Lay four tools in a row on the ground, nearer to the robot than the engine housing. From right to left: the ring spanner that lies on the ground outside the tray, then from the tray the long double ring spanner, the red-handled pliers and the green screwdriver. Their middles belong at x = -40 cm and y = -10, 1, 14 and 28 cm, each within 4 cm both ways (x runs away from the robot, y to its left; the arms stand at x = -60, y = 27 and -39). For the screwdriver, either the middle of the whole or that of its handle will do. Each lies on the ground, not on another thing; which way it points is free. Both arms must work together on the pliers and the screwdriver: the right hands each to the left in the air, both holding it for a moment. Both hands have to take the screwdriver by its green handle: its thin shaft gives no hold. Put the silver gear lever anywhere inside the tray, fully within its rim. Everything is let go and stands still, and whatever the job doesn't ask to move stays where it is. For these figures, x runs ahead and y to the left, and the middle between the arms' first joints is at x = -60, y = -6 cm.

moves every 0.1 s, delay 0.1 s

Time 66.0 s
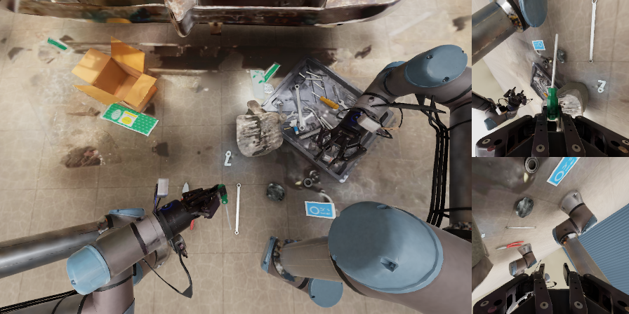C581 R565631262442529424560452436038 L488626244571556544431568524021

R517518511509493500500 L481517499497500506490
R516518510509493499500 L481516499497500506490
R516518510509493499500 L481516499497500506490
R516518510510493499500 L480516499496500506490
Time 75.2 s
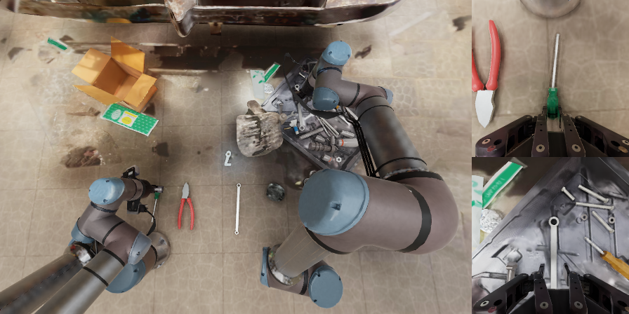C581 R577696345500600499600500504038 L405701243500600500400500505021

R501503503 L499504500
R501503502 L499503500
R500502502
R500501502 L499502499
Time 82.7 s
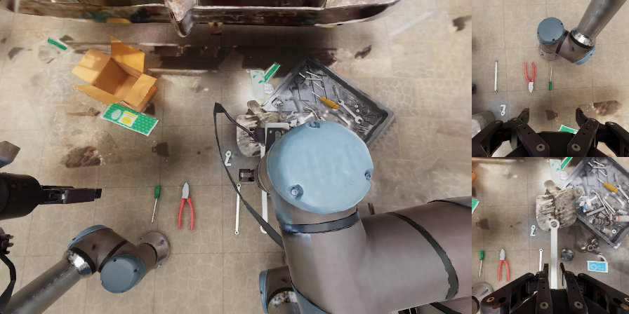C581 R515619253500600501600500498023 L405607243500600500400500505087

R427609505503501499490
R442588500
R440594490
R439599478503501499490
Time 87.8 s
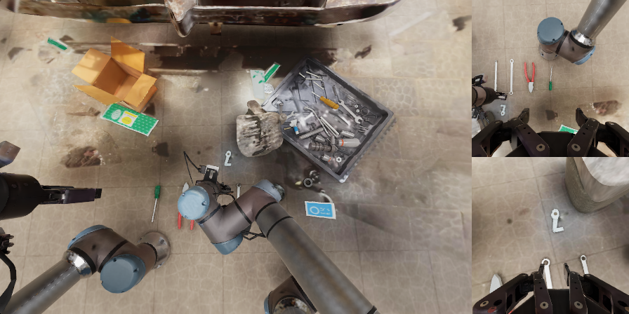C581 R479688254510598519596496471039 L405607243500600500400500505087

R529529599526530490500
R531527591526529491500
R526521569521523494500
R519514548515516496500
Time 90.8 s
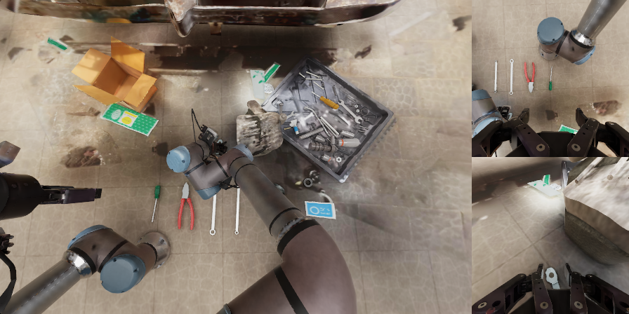C581 R480697299533585541579500438044 L405607243500600500400500505087

R498513503
R499512501
R499511501
R500508500501500500460
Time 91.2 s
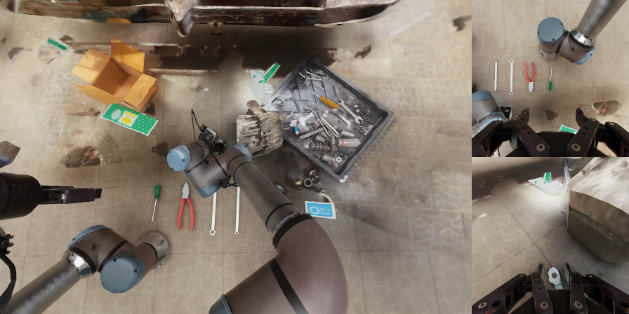C581 R479700300533585541579500438044 L405607243500600500400500505087

R500506500500500500460
R500504499500500500460
R500503499
R500502499500500500470
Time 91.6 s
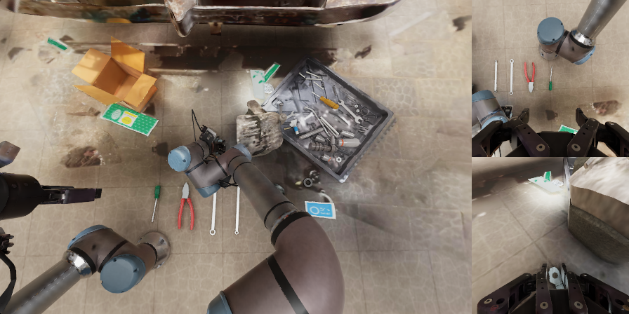C581 R479701300533585542579500438025 L405607243500600500400500505087

R500502499500500500475
R501495498500500500475
R502488496500500500475
R507475484
R513462473
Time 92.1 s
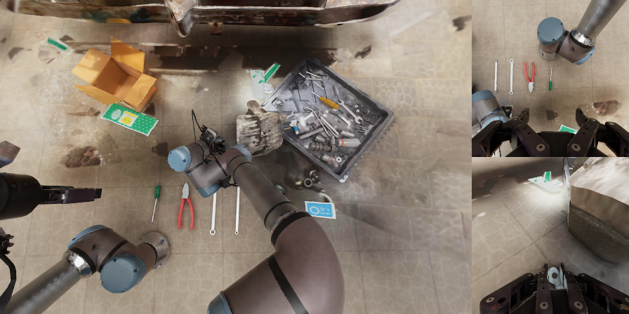C581 R480700300533585542579500438025 L405607243500600500400500505087

R520453458
R527448446
R531447437
R525459449
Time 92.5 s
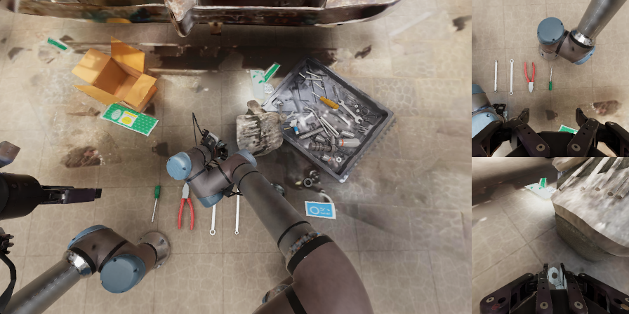C581 R484688290533585542579500438025 L405607243500600500400500505087

R527460446
R531458446
R536454442
R545448443
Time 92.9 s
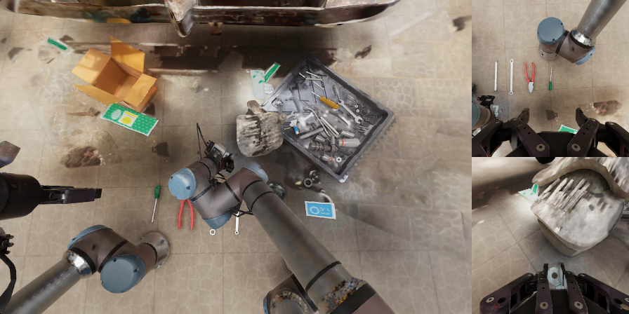C581 R491678277533585542579500438025 L405607243500600500400500505087

R552445446500501500490
R542458460
R548457468500505501490
R553455474499508502490
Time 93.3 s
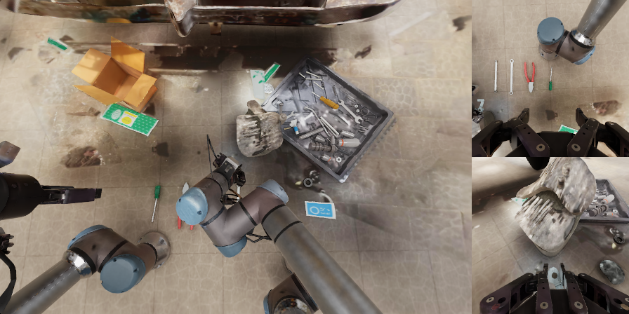C581 R502666265533585542578500437024 L405607243500600500400500505087

R562451482499512503490
R569447488499514504490
R574446496500515504490
R558459499500512503490
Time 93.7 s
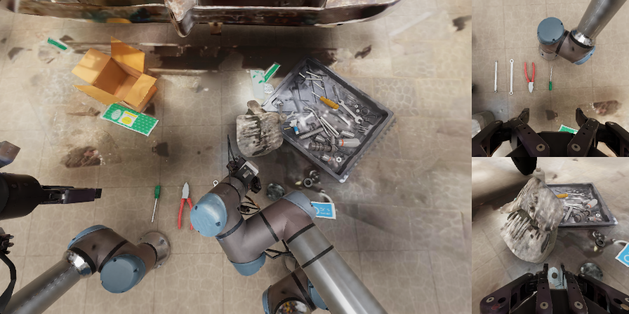C581 R517654261535586538571502430024 L405607243500600500400500505087

R560459503500512503490
R561459509500512503490
R568455513500513503490
R573452516500515504490
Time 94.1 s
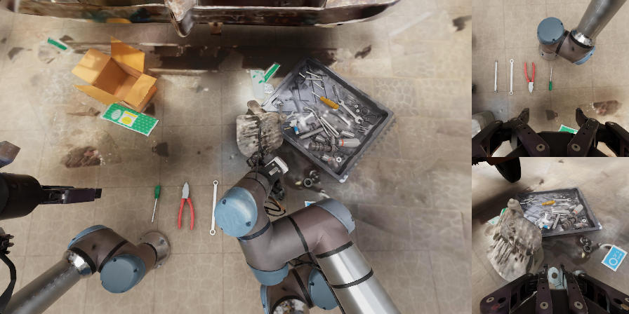C581 R532644263537587534564503423024 L405607243500600500400500505087

R558462513500512503490
R559461513500512503490
R558462513500511503490
R560460514500511503490
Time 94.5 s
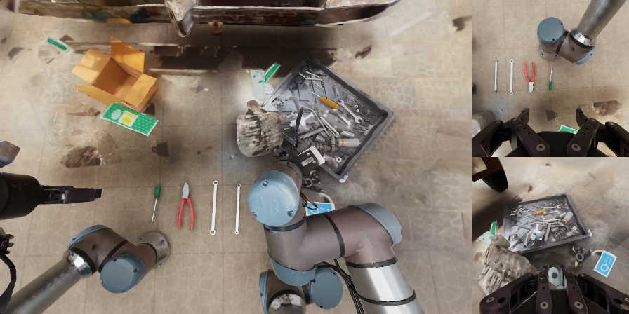C581 R547635266538588530555505417024 L405607243500600500400500505087

R553464512500509502490
R544470510500506502490
R530479506500504501490
R519487504
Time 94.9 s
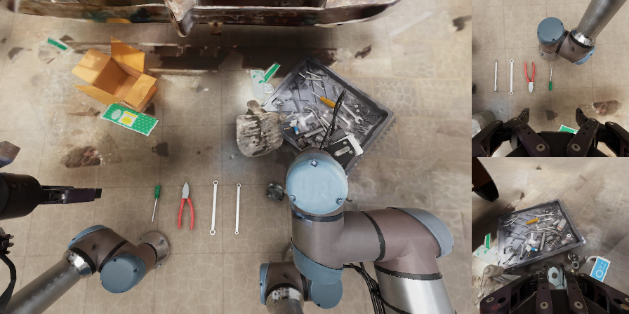C581 R559627269538588527549505413024 L405607243500600500400500505087

R510492502
R505496501
R502497500
hold
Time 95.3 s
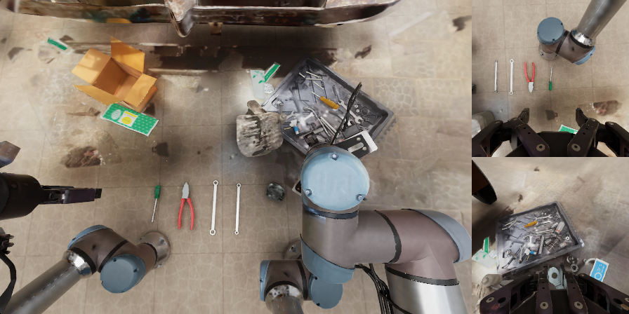C581 R561625270538589526548505412024 L405607243500600500400500505087

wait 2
R501500503500501501490
R505502511500505502490
R511505523500512504490
R518511538500520506490
R527518553500529508490
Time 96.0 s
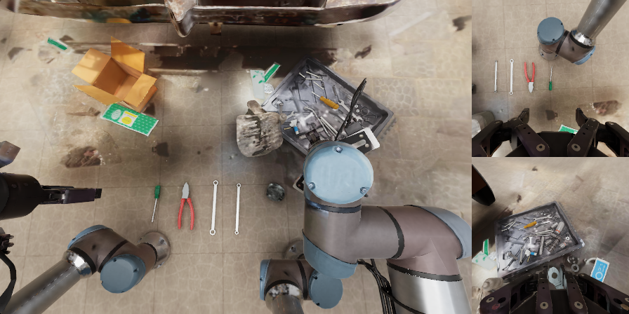C581 R563626273538589524543506410024 L405607243500600500400500505087

R537527567499537509490
R548537578499544510490
R559549586499550511490
R570561590499554510490
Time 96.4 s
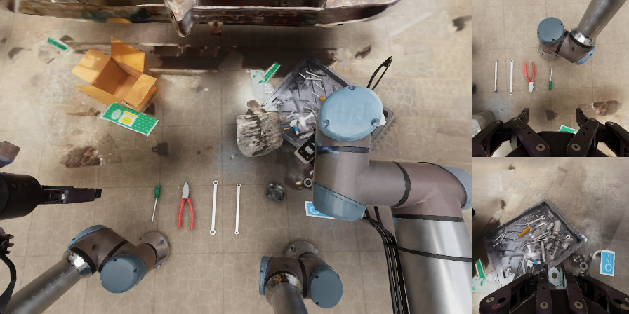C581 R572632289536592512512508401024 L405607243500600500400500505087

R557551569499543508490
R563561567498545507490
R569570564498547506490
R578583564497551506490
